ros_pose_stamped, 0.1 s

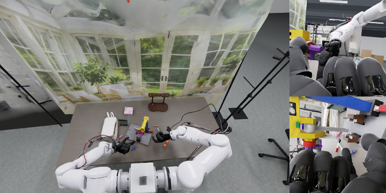R 378 -119 158, 63 43 -65, 49 -87 -11, 36, tips -22 -129 207, -10 -167 202, -10 -118 108, 4 -116 106, 15 -113 97. L 325 97 220, 57 -57 59, -43 -82 -37, 34, tips -20 136 199, -7 167 189, -8 128 111, 4 125 96, 20 119 86. Camera -103 -8 1268, 65 -3 -76, -5 -100 -1
right_pose: {position: {x: 0.3778, y: -0.1189, z: 0.1583}, orientation: {x: -0.883, y: -0.207, z: -0.391, w: 0.153}}
right_gripper: {position: 0.0361}
right_thumb: {thumb_x: -0.0224, thumb_y: -0.1287, thumb_z: 0.2069}
right_index: {index_x: -0.0100, index_y: -0.1674, index_z: 0.2017}
right_middle: {middle_x: -0.0098, middle_y: -0.1176, middle_z: 0.1080}
right_ring: {ring_x: 0.0042, ring_y: -0.1155, ring_z: 0.1065}
right_little: {little_x: 0.0152, little_y: -0.1127, little_z: 0.0966}
left_pose: {position: {x: 0.3249, y: 0.0966, z: 0.2201}, orientation: {x: 0.363, y: -0.268, z: 0.882, w: 0.135}}
left_gripper: {position: 0.0343}
left_thumb: {thumb_x: -0.0196, thumb_y: 0.1365, thumb_z: 0.1986}
left_index: {index_x: -0.0067, index_y: 0.1671, index_z: 0.1885}
left_middle: {middle_x: -0.0079, middle_y: 0.1284, middle_z: 0.1112}
left_ring: {ring_x: 0.0043, ring_y: 0.1249, ring_z: 0.0963}
left_little: {little_x: 0.0203, little_y: 0.1187, little_z: 0.0862}

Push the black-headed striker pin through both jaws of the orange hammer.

right_pose: {position: {x: 0.3676, y: -0.1310, z: 0.1482}, orientation: {x: -0.910, y: -0.137, z: -0.369, w: 0.127}}
right_gripper: {position: 0.0388}
right_thumb: {thumb_x: -0.0218, thumb_y: -0.1293, thumb_z: 0.2067}
right_index: {index_x: -0.0096, index_y: -0.1666, index_z: 0.2014}
right_middle: {middle_x: -0.0097, middle_y: -0.1176, middle_z: 0.1081}
right_little: {little_x: 0.0151, little_y: -0.1128, little_z: 0.0964}
left_pose: {position: {x: 0.3327, y: 0.1258, z: 0.2319}, orientation: {x: 0.309, y: -0.331, z: 0.883, w: 0.122}}
left_gripper: {position: 0.0371}
left_thumb: {thumb_x: -0.0194, thumb_y: 0.1366, thumb_z: 0.1986}
left_index: {index_x: -0.0066, index_y: 0.1669, index_z: 0.1884}
left_middle: {middle_x: -0.0080, middle_y: 0.1285, middle_z: 0.1111}
